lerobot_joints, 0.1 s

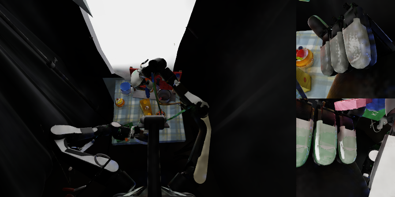R joints 16 -105 106 27 -75 -114, 467 26 256, -47 -25 -85, -23 -89 39, 23, tips 49 102 68, 59 61 78, 27 85 -5, 45 78 -12, 57 81 -32. L joints 43 -51 35 79 -38 150, 280 -18 206, 81 -58 -7, -54 -71 -45, 31, tips 37 -102 73, 40 -48 80, 18 -76 6, 34 -76 -8, 48 -75 -21. Camera -30 3 1076, 47 2 -88, 1 -100 -1
{"right_j1.pos": 16.3, "right_j2.pos": -105.3, "right_j3.pos": 106.2, "right_j4.pos": 26.6, "right_j5.pos": -74.9, "right_j6.pos": -113.6, "right_grip.pos": 24, "right_thumb_x.pos": 49.5, "right_thumb_y.pos": 101.8, "right_thumb_z.pos": 68.0, "right_index_x.pos": 58.8, "right_index_y.pos": 61.2, "right_index_z.pos": 78.0, "right_middle_x.pos": 27.1, "right_middle_y.pos": 84.9, "right_middle_z.pos": -4.5, "right_ring_x.pos": 45.1, "right_ring_y.pos": 78.2, "right_ring_z.pos": -12.1, "right_little_x.pos": 56.7, "right_little_y.pos": 80.5, "right_little_z.pos": -31.7, "left_j1.pos": 43.1, "left_j2.pos": -51.1, "left_j3.pos": 35.3, "left_j4.pos": 79.3, "left_j5.pos": -38.2, "left_j6.pos": 149.7, "left_grip.pos": 33, "left_thumb_x.pos": 36.7, "left_thumb_y.pos": -102.2, "left_thumb_z.pos": 73.2, "left_index_x.pos": 40.1, "left_index_y.pos": -48.0, "left_index_z.pos": 79.6, "left_middle_x.pos": 18.5, "left_middle_y.pos": -76.1, "left_middle_z.pos": 5.6, "left_ring_x.pos": 33.6, "left_ring_y.pos": -75.6, "left_ring_z.pos": -7.9, "left_little_x.pos": 48.4, "left_little_y.pos": -75.3, "left_little_z.pos": -21.1}

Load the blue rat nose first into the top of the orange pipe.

{"right_j1.pos": 17.1, "right_j2.pos": -112.9, "right_j3.pos": 112.4, "right_j4.pos": 22.9, "right_j5.pos": -77.0, "right_j6.pos": -120.7, "right_grip.pos": 0, "right_thumb_x.pos": 49.5, "right_thumb_y.pos": 101.9, "right_thumb_z.pos": 68.0, "right_index_x.pos": 58.8, "right_index_y.pos": 61.1, "right_index_z.pos": 78.0, "right_middle_x.pos": 27.1, "right_middle_y.pos": 84.9, "right_middle_z.pos": -4.5, "right_ring_x.pos": 45.1, "right_ring_y.pos": 78.2, "right_ring_z.pos": -12.1, "right_little_x.pos": 56.7, "right_little_y.pos": 80.5, "right_little_z.pos": -31.7, "left_j1.pos": 43.1, "left_j2.pos": -51.1, "left_j3.pos": 35.3, "left_j4.pos": 79.3, "left_j5.pos": -38.2, "left_j6.pos": 149.7, "left_grip.pos": 39, "left_thumb_x.pos": 36.8, "left_thumb_y.pos": -101.5, "left_thumb_z.pos": 73.0, "left_index_x.pos": 40.1, "left_index_y.pos": -48.7, "left_index_z.pos": 79.4, "left_middle_x.pos": 18.4, "left_middle_y.pos": -76.0, "left_middle_z.pos": 5.5, "left_ring_x.pos": 33.6, "left_ring_y.pos": -75.6, "left_ring_z.pos": -7.8, "left_little_x.pos": 48.5, "left_little_y.pos": -75.3, "left_little_z.pos": -21.1}
